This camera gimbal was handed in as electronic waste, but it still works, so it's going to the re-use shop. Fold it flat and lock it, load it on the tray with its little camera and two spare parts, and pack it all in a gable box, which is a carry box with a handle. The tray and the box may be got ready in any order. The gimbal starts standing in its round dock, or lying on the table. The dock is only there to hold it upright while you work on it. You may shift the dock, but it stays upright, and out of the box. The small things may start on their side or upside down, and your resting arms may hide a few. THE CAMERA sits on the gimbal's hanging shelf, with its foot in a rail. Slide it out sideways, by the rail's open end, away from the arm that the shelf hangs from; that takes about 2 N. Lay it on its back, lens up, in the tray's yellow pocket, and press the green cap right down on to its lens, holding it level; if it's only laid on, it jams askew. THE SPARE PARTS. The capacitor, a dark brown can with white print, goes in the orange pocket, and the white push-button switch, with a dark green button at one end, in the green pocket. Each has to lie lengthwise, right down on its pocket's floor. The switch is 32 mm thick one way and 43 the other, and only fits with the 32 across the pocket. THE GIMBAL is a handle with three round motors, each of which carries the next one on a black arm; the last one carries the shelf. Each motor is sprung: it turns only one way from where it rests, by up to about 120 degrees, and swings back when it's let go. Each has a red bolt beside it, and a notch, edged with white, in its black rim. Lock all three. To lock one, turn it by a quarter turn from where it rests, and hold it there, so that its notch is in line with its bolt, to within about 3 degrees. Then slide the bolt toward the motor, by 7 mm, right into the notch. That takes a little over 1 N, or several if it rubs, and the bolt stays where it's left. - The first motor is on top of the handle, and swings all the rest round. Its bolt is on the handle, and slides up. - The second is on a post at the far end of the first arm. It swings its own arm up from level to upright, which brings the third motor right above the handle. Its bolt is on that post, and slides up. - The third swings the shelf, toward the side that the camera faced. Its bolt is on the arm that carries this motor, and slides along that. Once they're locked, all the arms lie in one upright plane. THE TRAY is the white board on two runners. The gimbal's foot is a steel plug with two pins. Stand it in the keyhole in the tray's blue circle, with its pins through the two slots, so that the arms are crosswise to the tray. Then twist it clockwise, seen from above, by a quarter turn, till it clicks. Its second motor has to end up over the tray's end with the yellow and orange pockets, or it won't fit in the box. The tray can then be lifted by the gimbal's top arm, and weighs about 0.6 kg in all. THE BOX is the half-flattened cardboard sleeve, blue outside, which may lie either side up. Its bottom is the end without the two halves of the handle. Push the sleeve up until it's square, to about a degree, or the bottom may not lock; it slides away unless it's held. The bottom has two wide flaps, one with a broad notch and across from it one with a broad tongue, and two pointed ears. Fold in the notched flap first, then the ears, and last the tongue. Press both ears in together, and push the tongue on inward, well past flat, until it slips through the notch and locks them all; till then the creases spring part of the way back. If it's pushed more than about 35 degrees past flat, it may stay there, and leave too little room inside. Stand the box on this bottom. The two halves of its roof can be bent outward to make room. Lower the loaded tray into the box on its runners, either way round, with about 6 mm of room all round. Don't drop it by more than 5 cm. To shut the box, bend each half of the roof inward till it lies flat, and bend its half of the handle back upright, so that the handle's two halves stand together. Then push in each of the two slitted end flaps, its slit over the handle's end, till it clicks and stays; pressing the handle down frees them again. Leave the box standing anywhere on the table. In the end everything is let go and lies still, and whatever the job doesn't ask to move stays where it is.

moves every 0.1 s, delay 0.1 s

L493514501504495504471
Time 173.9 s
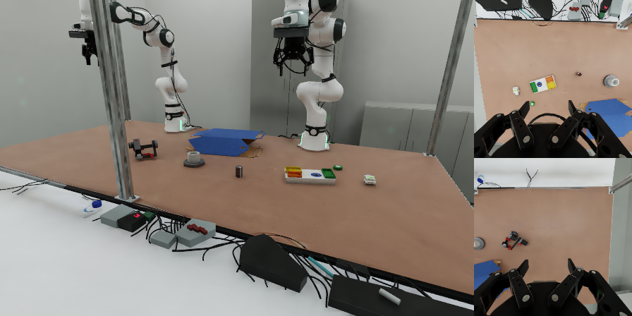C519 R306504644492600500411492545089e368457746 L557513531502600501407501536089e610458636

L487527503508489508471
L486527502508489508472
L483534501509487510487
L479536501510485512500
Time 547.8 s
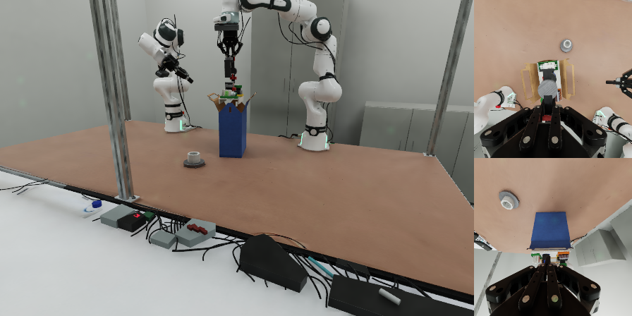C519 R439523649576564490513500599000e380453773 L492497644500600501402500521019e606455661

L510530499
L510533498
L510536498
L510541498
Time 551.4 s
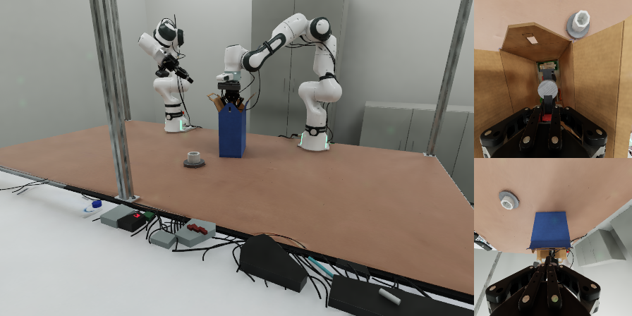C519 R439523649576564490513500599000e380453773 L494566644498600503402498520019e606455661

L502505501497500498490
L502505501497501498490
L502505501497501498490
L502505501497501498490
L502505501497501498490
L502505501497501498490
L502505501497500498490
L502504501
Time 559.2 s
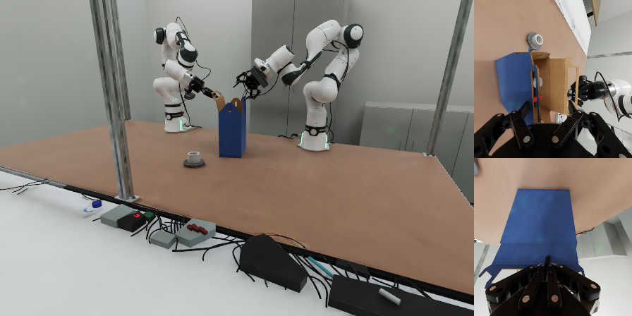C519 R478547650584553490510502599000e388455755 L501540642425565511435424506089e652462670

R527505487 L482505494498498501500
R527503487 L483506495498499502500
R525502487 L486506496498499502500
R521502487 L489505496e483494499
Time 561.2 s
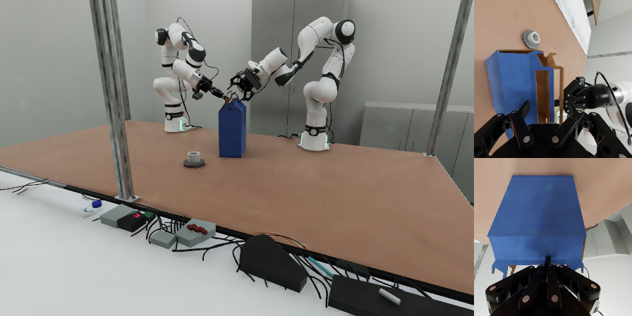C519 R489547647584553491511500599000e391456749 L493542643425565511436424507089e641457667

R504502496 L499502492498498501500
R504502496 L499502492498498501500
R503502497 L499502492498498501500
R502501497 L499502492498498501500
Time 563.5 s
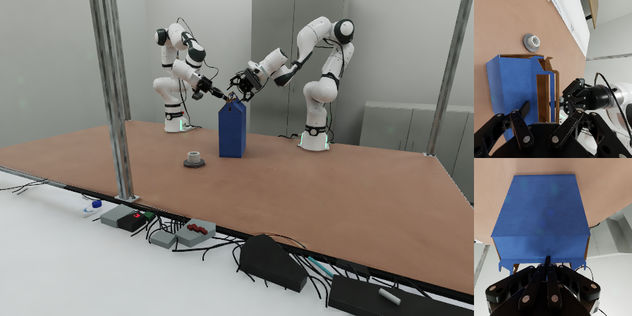C519 R488546645585552489513500599000e391456749 L492543641424564508436423507089e640457668

R461475534500499503500 L503503501498501484500
R471483547501499507500 L504505501498500476500
R483490558502501511500 L506505499497498472500
R495498563502501513500 L507504497496497473500
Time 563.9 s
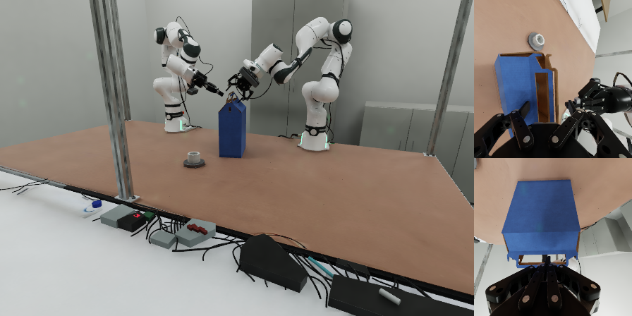C519 R481540649584553489514499599000e388454757 L492544642434575509426434510089e637457673

R502504564501502514500 L508504497496497474500
R502507552500502512500 L507504497497498479500
R501508549500503512500 L506505496497498479500
R500509548500503513500 L505507496497498477500
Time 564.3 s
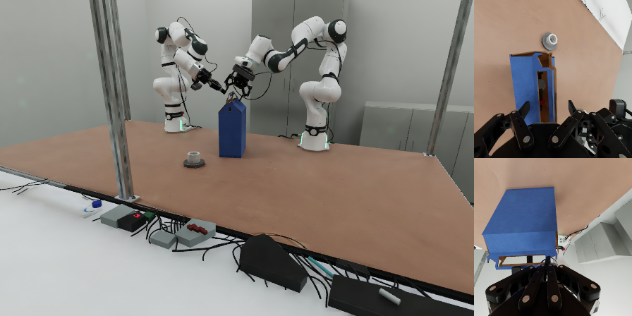C519 R485539665579561489515497599000e386453770 L493544642454588506412453512089e631458679

R498508540499503512500 L504506495497497480500
R500509542499503513500 L503505495496497478500
R502510544499503513500 L504506494495497475500
R498508534499502511500 L504504493496497480500
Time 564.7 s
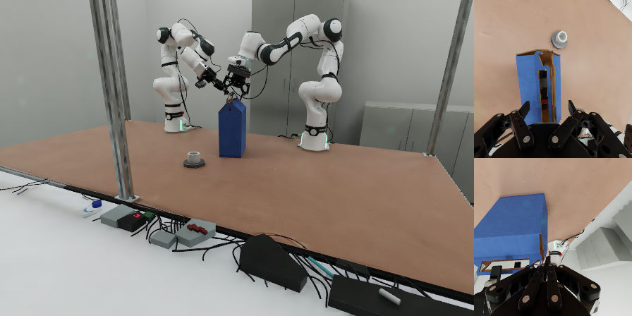C519 R488541676572568489518497598000e385454778 L494546643472596505405471513089e624456677

R498510521498502508500 L502503492496497479485
R496513507498501506500 L504504491495497477485
R498518494498501505500 L505509491495497481472
R501522488498500504500 L502511491496497487485
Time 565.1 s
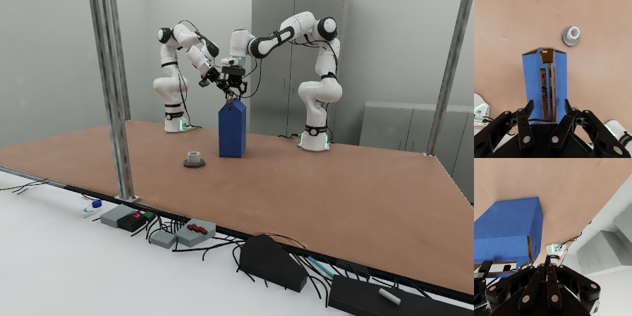C519 R491543682568572488520498598000e385454782 L495547644491600503401491514074e616455672

R502521487499500504500 L502510490496497493487
R503517490499499503500 L506510489495496495483
R503510492498498503500 L508509489494496496484
R502505494498498502500 L508508489494496497470
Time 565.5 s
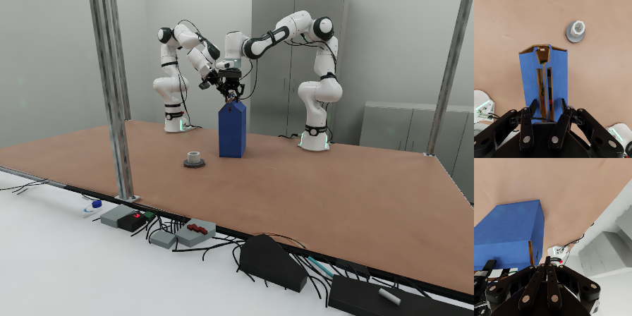C519 R491547681567573487522497597000e386454779 L494550644497600505401496514053e610455666

R501503495497498502500 L507509490494497497484
R500503496497498502500 L507513489494497497475
R500504496497498502500 L507515489494497497487
R500504497497498502500 L507514489494497497489
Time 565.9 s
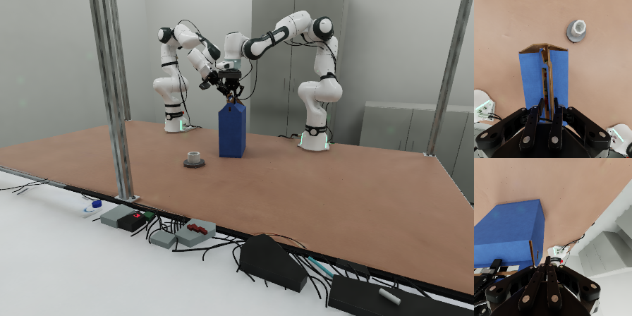C519 R492547680567573487522497597000e387454778 L494551644498600505401497514029e610455666

R500504497498498502500 L505514489494496498494
R500504497498498502500 L504514489493496499495
R500504497498498502500 L504514489493497499495
R500504497498498502500 L504513490493497499500
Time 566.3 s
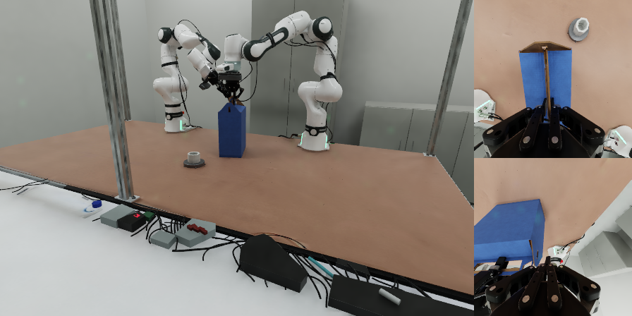C519 R492547680567573487522498597000e387454778 L495554644499600506401498514013e609455665

R500504497498498502500 L504512490493497499500
R499504496498498502500 L503512490494497499500
R499504496498498502500 L503512490494497499500
R498503496 L503511490494497499500
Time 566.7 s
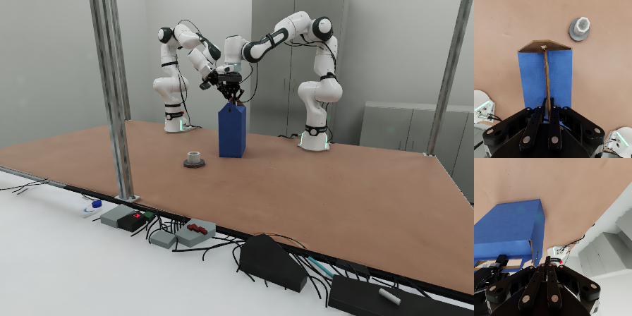C519 R492548680566574487521499598000e387454777 L495555644499600505401498514013e609455665

R499502496 L503510490494497499500
R499501497 L503509490494497499500
R499500497 L503508490493497499500
R498500498 L503507491494497500500
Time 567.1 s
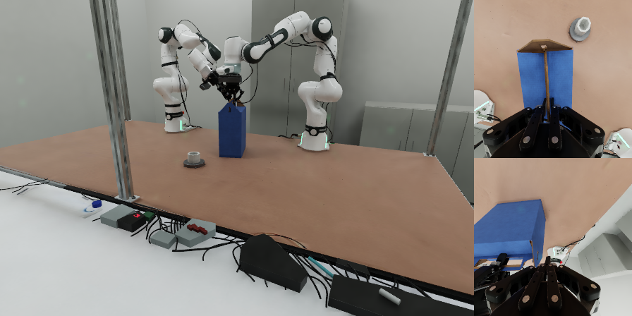C519 R492548680566574487520499598000e387454777 L495557644500600504401499513013e608455665

R498501498 L503504493496498500500
R498501498 L503502494497499500500
R498501498 L503500494497499499500
R498501498 L503500494497499499500
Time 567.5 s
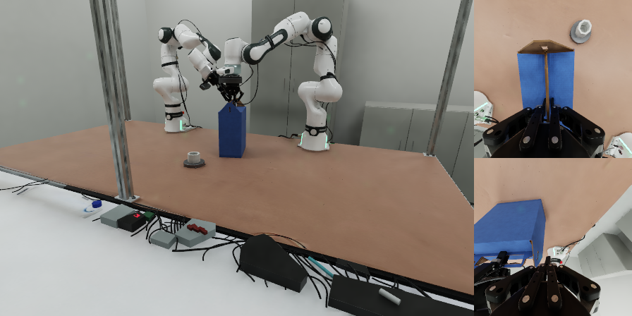C519 R492548680566574487520499598000e387454777 L495558643499600502401499512013e608455665

R498501498 L503500494497499499500
R498501498 L503500494
R498501498 L503500495
L503500495
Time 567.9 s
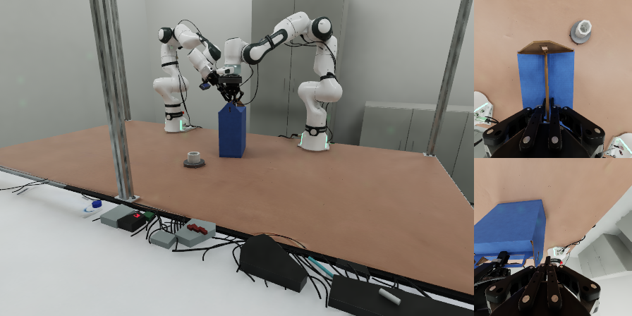C519 R492548679566574486520500598000e388454777 L495558643500600502401499512013e608455665

L503500496
L502500497
L502500497
L502500497
L502499497
L502499497
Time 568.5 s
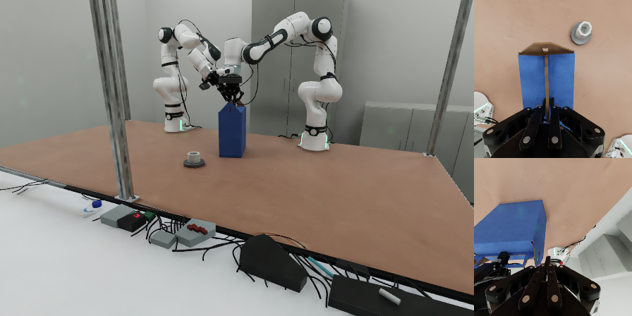C519 R491548679566574486520500598000e388454777 L495558642500600501401500512013e608455664

L502499498
L502499498
L502499498
L502499499
L502499499
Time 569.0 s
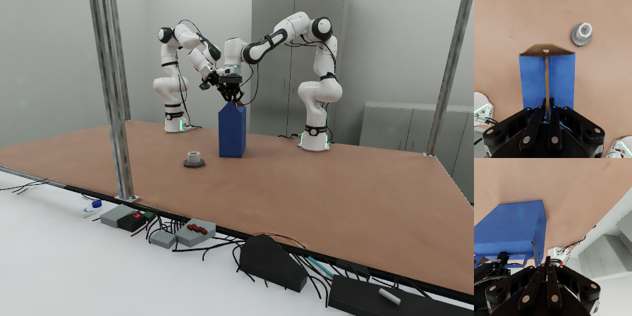C519 R491548679566574486520500598000e388454777 L495558642500600500401500512013e608455664

hold
L502499500500500500487
L502499500500500500487
L502499501500500500488
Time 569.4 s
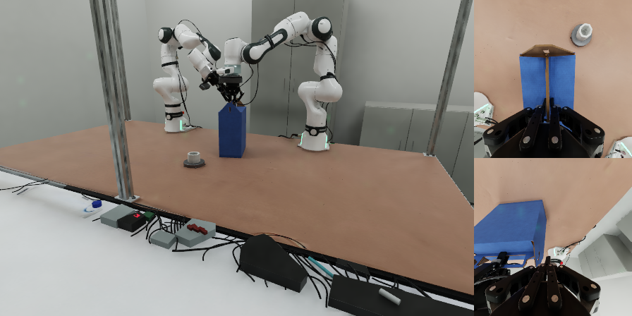C519 R491548679566574486520500598000e388454777 L495558641500600500401500511009e608455664

L502499501500500500495
L502499501500500500495
L502499501500500500495
hold
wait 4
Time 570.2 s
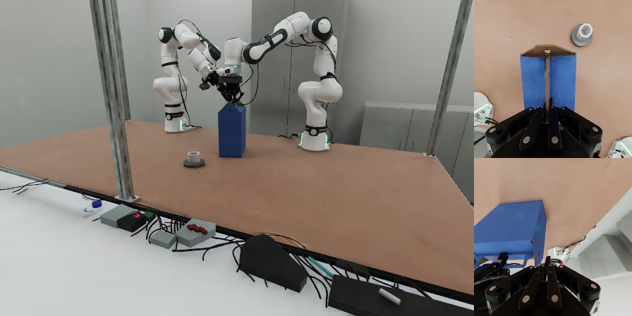C519 R491548679566574486520500598000e388454777 L495558641500600500401500511006e608455664

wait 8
R503504493
R506509486500501500500
R508512480
R509515476
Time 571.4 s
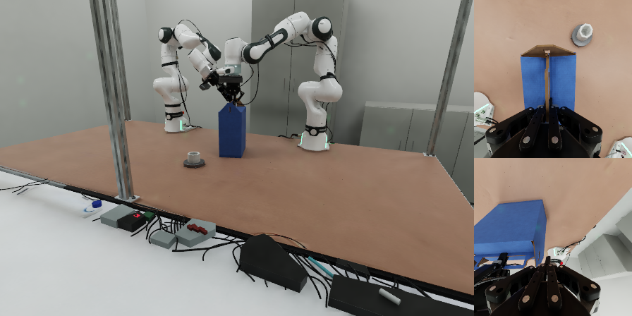C519 R492549678566574487520500598000e388454775 L496558641500600500401500511006e608455665

R508512480
R505508481
R503504483
R501500483
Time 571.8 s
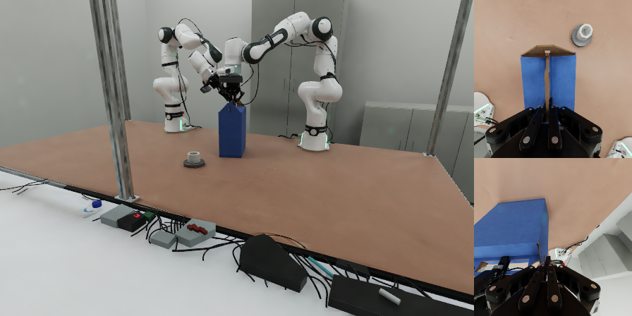C519 R494552673566574488520499598000e391454768 L496558641500600500401500511006e609455665

R499499484
R499499488
R499500489
R499501489
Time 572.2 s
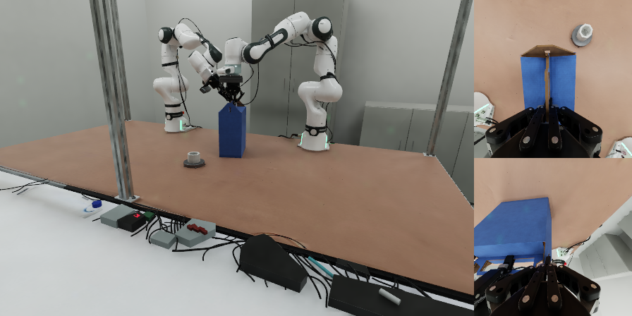C519 R494552670566574487520499598000e391454765 L496558641500600499401500511006e609455665

R499501489
R499501488
R499502487
R499502489
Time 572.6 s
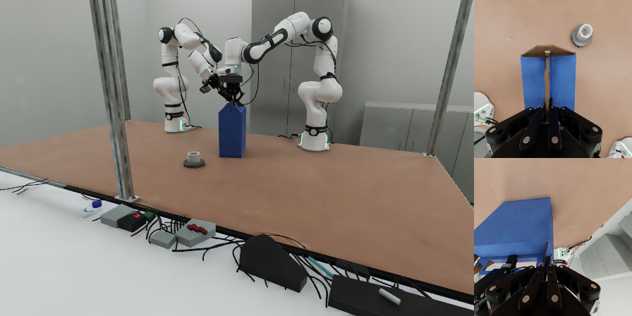C519 R493552668566574487520499598000e392454764 L496558641500600499401500511006e609455665

R499502491
R499501494
R499501495
R498501495
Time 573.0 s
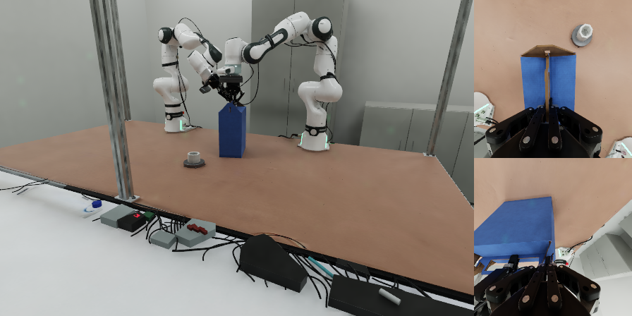C519 R494552666566574487520499598000e392454763 L496558641500600499401500511006e609455665

R498501495
R498501495
R498501495
R498501495
R491492503 L499500501500500500537
R483482512 L499500501500500500537
R482482512 L499500501500500500537
R472477515500502499500 L500500498499501500525
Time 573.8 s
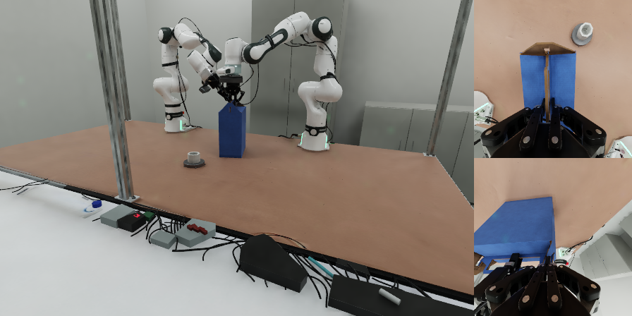C519 R493551666566574487520500598000e392454763 L496558642500600500401500511017e609455665

R464475519 L500500495499500500513
R456478516500501498500 L499485492
R451480511 L499470489
R454485508499500498500 L498462487
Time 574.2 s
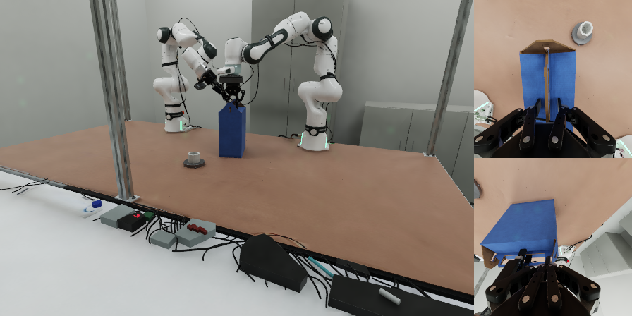C519 R485545664567573486521499598000e389453769 L496557643500600501401500511042e609455665

R455487505499500497500 L496455481499502500500
R455489503499500496500 L495454477
R463490505499500496500 L495463478
R463488505499500496500 L493473467
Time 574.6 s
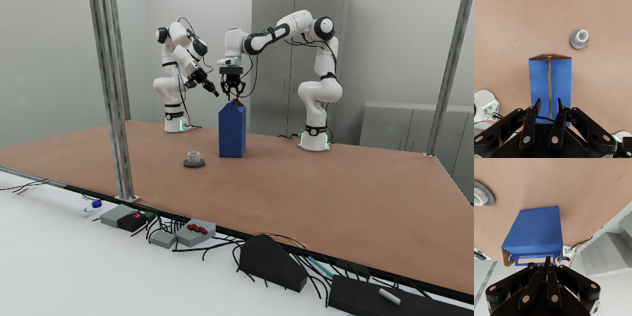C519 R472543660568571485521500598000e386453773 L496546640500600500401500511042e611455667

R463487505499500496500 L491482456
R467486506499500496500 L491488452
R465486505499500496500 L490493446
R465487505499500496500 L487497442
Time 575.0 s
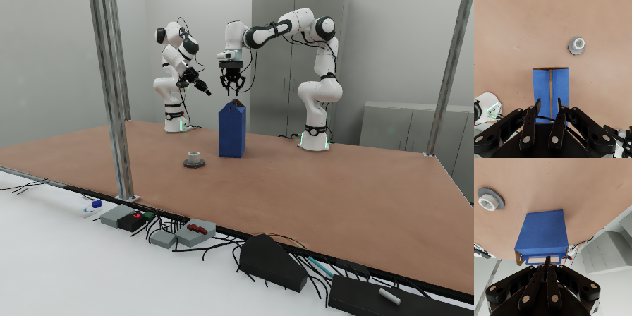C519 R463541656570569484522500598000e384453774 L496540634498600500401498511042e611455666

R465487505500499496500 L486500441
R464487505500499496500 L484502437499502497500
R465486504499499496500 L484503437499502497500
R468485503499499496500 L485503439499501497500
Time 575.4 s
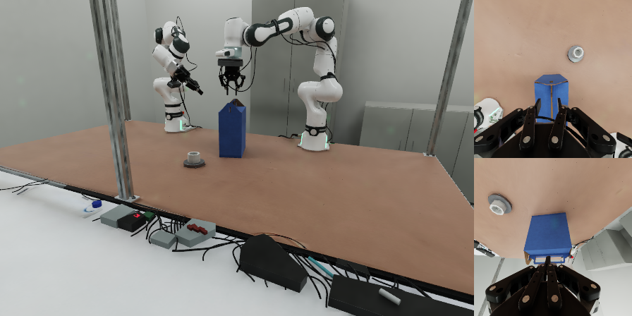C519 R450539652573567484522500598000e383453774 L494537620498600501401497511042e608455661

R480486506499499497500 L487503452498501497500
R492487509 L489511462498501497500
R501489512 L491517469498502497500
R505491513 L493519473497502497500
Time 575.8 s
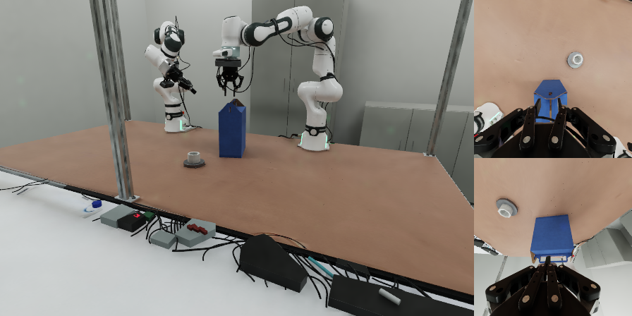C519 R442538650574565483522500598000e382453773 L492538611498600502401498510042e604455655

R505491513 L493520476497502498500
R505491513 L493519477497502499500
R505491513 L493519479496502499500
R505491513 L494520480496502499500
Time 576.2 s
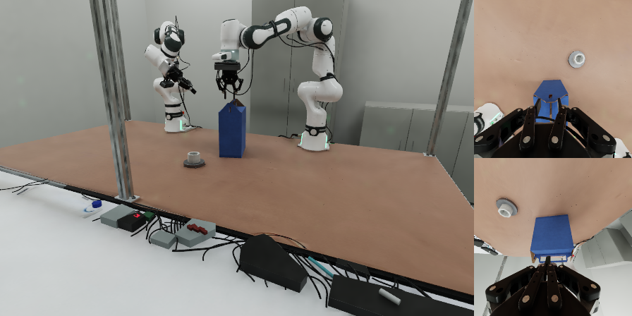C519 R442537650574565483522500598000e382453774 L492542610499600503401499511042e603456653

R504492512 L494520480496501499500
R503495510 L494520481496501500500
R501499508 L494519482496501500500
R500502506 L494517482496502499500
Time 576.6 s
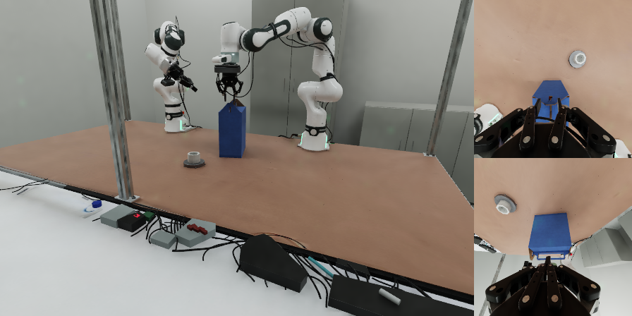C519 R444535652575564484520501598000e381453776 L492545610499600504401499511042e603456653

R499504504 L494514482496502499500
R499504503 L493511482496502499500
R499504502 L493510482496502500500
R500502501 L493510482496502500500
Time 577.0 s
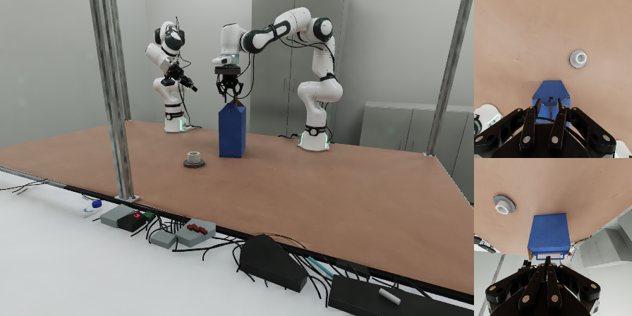C519 R444535653575564484520501598000e381453777 L493546610500600504401499511042e603456653

L493510482496502500500
L493510482496502499500
L493510482496502499500
L494509485497501499500
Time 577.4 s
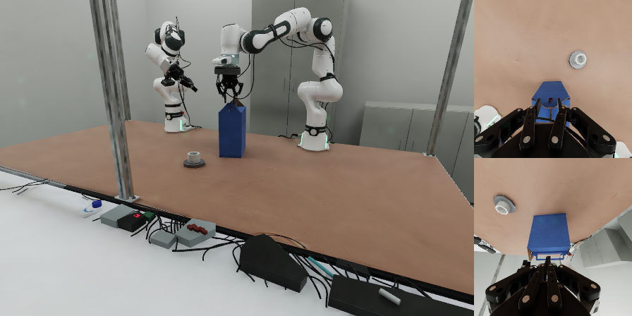C519 R444535653575564484520501598000e381453777 L492546609499600502401499511042e603456652

L494507486
L494505487
L494505487497501500500
L494505487497501500500
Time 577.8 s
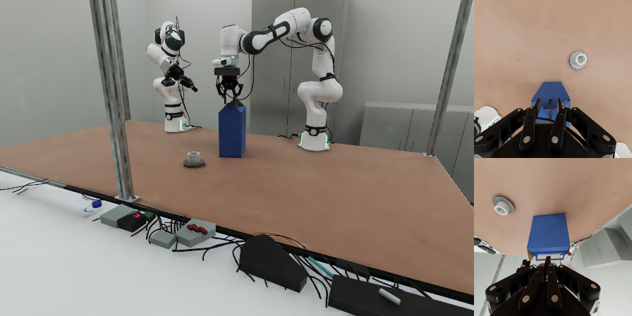C519 R444535653575564484521500598000e381453777 L492547609500600503401499511042e602456652

L495505487497501500500
L495505487497501499500
L496505487497501499500
L496505487
L496505488
L496505488
L496505488
L496505488
L496505488
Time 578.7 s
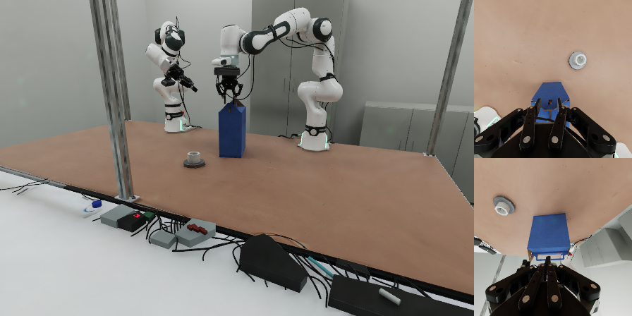C519 R444535653575564484521500598000e381453777 L492547608499600502401499512042e602456652

L495505490
L495503493
L495501495
L496498496
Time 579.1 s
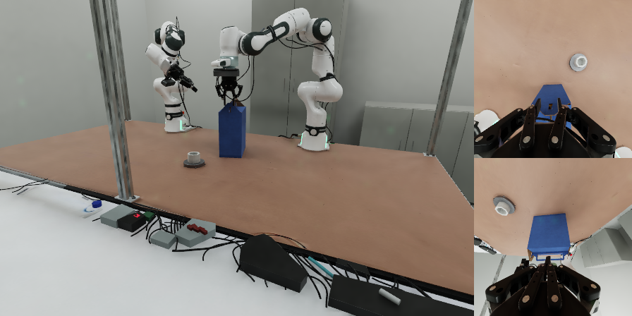C519 R444535653575564484521500598000e381453777 L492549606500600500401500513042e601456651

L497497497
L497497497
L498497497
L498497497
L500504503
L502510508500497500500
L502511512
L503511516
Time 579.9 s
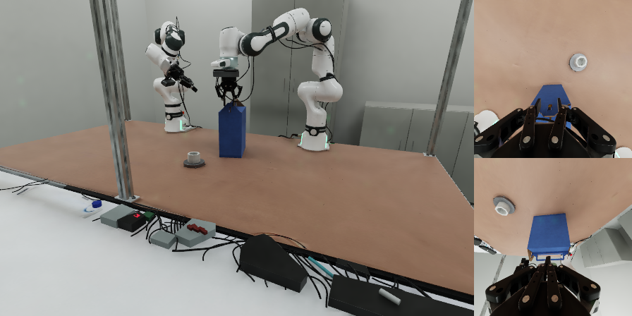C519 R444535653575564484521500598000e381453777 L492550606500600500401500513042e601456650

L503507519
L503503519
L504500515
L504499513
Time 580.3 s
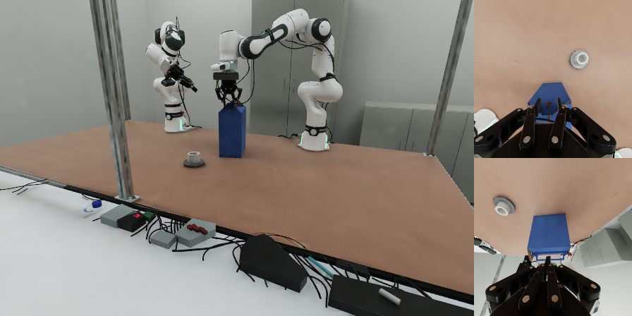C519 R444535653575564484521500598000e381453777 L491553610501600500401501513042e601456651

L506499513500497501500
L506499513500497501500
L507499514500497501500
L507498515500497501500
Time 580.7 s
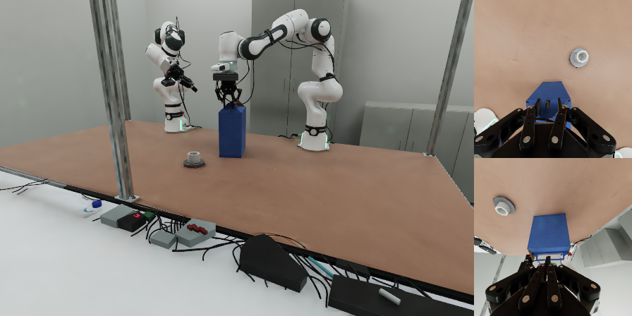C519 R444535653575564484521500598000e381453777 L491554612501600500401501513042e601456651

L507498515500497501500
L507497513500497501500
L507496511500497502500
L507496509500497502500
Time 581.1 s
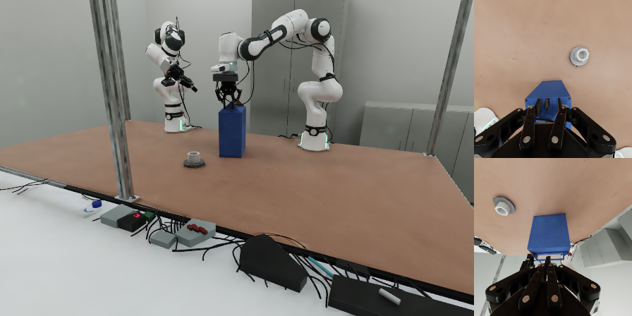C519 R444535653575564484521500598000e381453777 L491555614501600500401501514042e601456652

L507496509500497501500
L507496509500497501500
L507496509500497501500
L507496509500497501500
L507496509500497501500
L507496509500497501500
L507496509500497501500
